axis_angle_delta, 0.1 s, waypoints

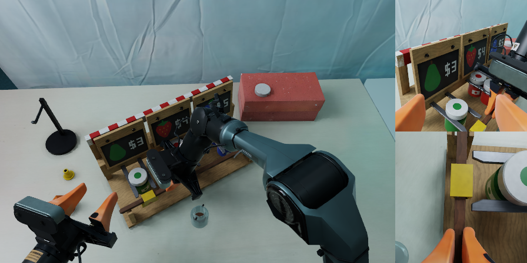R 314 10 83, -18 43 -89, 89 46 5, 10. L 233 135 223, 90 -39 -18, -38 -92 10, 64. Camera -13 -46 746, 59 -3 -80, -5 -100 0

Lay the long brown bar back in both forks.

right position: 0.0 0.1 -0.9; rotation: 0.69 -0.71 0.10 0.1; gripper: 0.0
left rotation: 0.97 0.25 -0.07 0.8; gripper: 6.5
